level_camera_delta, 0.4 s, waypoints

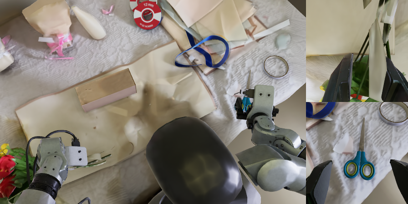R 284 872 342, 9 64 76, 99 1 -13, 71. L -279 882 154, -30 95 -7, 18 -2 -98, 26. Camera 961, 0 93 36, 100 0 0

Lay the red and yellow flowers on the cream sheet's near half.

R500500500500500500499 L640507598501461501474
